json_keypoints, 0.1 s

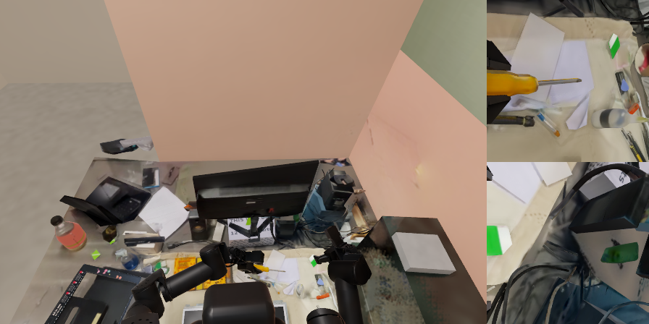R 399 -405 131, 48 26 -84, 47 -88 -1, 107. L 361 -110 65, -2 -64 -77, -97 19 -13, 25. Camera -58 -2 1253, 68 -4 -73, -4 -100 2
{"right": {"points": [341.9, -435.9, 232.2, 369.3, -348.9, 131.8, 429.1, -460.5, 131.1]}, "left": {"points": [363.6, -33.4, 157.4, 338.8, -106.1, 62.5, 382.8, -114.8, 68.4]}}

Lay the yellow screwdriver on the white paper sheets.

{"right": {"points": [341.9, -435.8, 232.1, 369.3, -348.7, 131.7, 429.0, -460.3, 131.0]}, "left": {"points": [368.7, -62.0, 162.4, 354.1, -136.9, 69.2, 373.4, -141.2, 71.9]}}
